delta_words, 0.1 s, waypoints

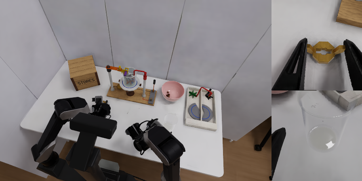R 150 868 391, 72 29 63, 66 0 -75, 97. L -216 944 599, -4 38 92, 100 -1 5, 48. Camera 965, 0 81 59, 100 0 0

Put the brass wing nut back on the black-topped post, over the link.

R tipaway 0 open 1 L right 1 up 54 away 4 tipaway 0 close 43
